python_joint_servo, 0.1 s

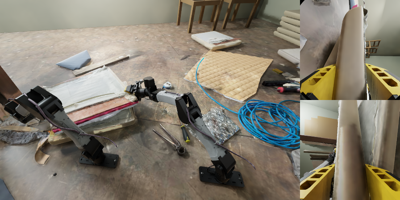R joints 45 153 128 7 -40 66, 417 253 122, 6 97 -24, 19 -25 -95, 57. L joints 76 122 82 -18 72 -24, 260 714 122, 96 -6 -27, 26 -18 95, 57. Camera -306 -6 756, 73 10 -68, 14 -99 0
right.servo_j([0.779, 2.670, 2.225, 0.118, -0.704, 1.144])
right.gripper.move(0.057)
left.servo_j([1.330, 2.135, 1.437, -0.320, 1.252, -0.423])
left.gripper.move(0.057)

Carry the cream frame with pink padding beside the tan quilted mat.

right.servo_j([0.782, 2.623, 2.246, 0.074, -0.702, 1.116])
right.gripper.move(0.017)
left.servo_j([1.337, 2.095, 1.447, -0.278, 1.322, -0.467])
left.gripper.move(0.017)
